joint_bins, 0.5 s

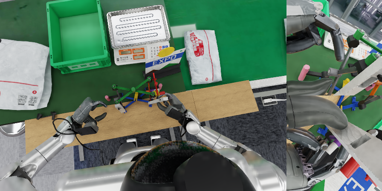R joints -6 -23 50 -91 3 -20 -17, 302 -80 186, 11 97 -21, 99 -11 -3, 13, tips 63 144 96, 66 140 131, 26 100 80, 23 99 84, 8 124 87. L joints -20 45 -62 -92 -1 23 -33, 289 167 206, 7 -89 -44, -86 17 -49, 25, tips 39 -134 111, 23 -138 146, -11 -109 87, -17 -111 85, -26 -133 88. Camera 155 10 1008, 22 -3 -98, -13 -99 0

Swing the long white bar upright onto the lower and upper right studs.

129 129 126 128 129 129 128 0 128 128 128 128 128 128 128 128 128 128 128 128 128 128 128 151 77 146 188 195 90 120 65 128 128 128 128 128 128 128 128 128 128 128 128 128 128 128
